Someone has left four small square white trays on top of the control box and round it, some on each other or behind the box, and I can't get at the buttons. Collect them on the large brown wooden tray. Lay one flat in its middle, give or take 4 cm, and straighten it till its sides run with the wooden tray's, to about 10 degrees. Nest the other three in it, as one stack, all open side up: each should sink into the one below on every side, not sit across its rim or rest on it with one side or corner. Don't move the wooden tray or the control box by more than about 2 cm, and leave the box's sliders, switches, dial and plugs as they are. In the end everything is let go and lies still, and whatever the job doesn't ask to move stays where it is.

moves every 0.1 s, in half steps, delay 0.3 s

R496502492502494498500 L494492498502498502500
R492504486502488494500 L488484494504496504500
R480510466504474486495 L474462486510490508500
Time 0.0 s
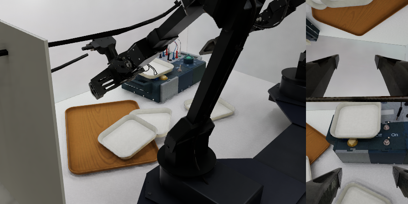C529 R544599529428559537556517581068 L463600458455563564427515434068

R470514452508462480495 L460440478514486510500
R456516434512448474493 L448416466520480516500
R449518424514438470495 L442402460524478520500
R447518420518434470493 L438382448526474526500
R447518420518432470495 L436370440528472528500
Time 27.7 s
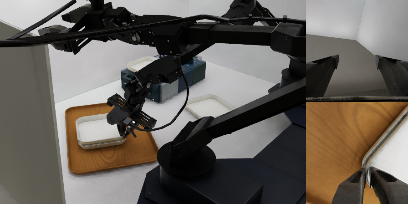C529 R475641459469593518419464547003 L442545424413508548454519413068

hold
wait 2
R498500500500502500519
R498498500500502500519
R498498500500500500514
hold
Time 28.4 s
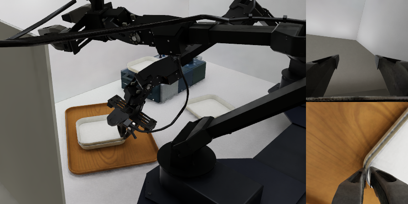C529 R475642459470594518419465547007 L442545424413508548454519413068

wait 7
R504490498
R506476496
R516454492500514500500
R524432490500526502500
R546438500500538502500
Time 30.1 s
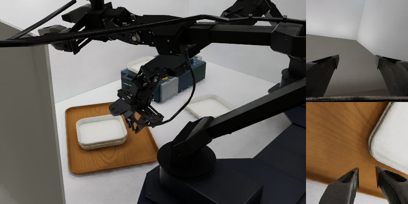C529 R487634461478594527437465569021 L442545424413508548454519413068

R640492561502570502500
R642494563502572500500
R638498563502570500500
R634500563502568498500
R614500557502558498500
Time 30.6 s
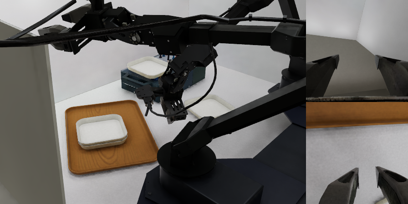C529 R516633474494593536484464592021 L442545424413508548454519413068

R596502551502548498500
R570502536502534498500
R550504528502524498500
R532504518502512498500
R518504512502506498500
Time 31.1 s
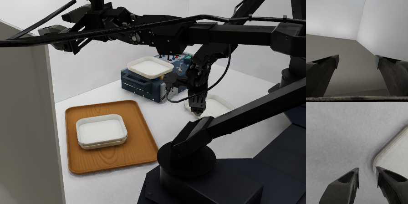C529 R537633484508593536522463590021 L442545424413508548454519413068

R514504510
R512502510
R512502510
R510502510
R510504508
R506502506
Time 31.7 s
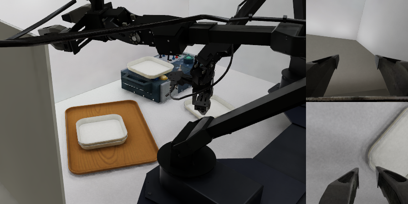C529 R540633485510593536526463589021 L442545424413508548454519413068

hold
hold
hold
hold
R500508504
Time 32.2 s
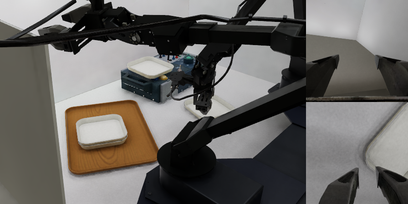C529 R541634486511593536526462589021 L442545424413508548454519413068

R502514506500502500500
R504526510
R506536512
R506530510
R506530510
R506530510
R508528508
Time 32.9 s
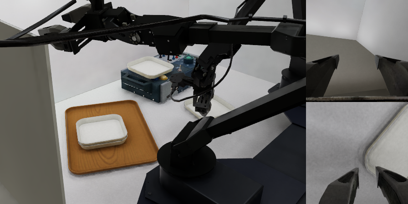C529 R541637488510593536528463589021 L442545424413508548454519413068

R508526508
R506524506
R506520506
R508518506
R508518504
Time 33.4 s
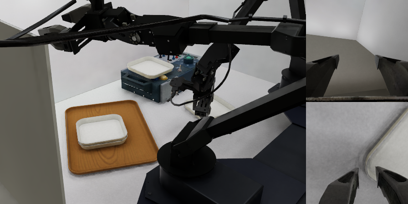C529 R541641489510593536528463589021 L442545424413508548454519413068

R508518504
R506516504
R506516504
R508514504
R506512502
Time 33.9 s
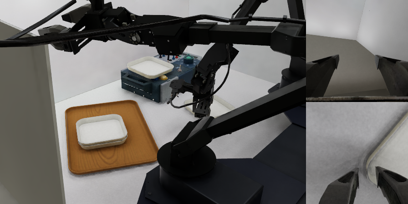C529 R541643490509593536528463589021 L442545424413508548454519413068

R506510500
R506510500
R506508500
R506508500
R504506500
R502504500
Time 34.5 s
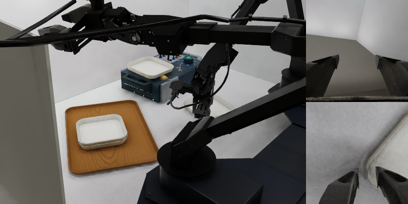C529 R542644490510593536528463589021 L442545424413508548454519413068

hold
hold
R500500500498502500478
R500500500498502500478
R500500500498500500491
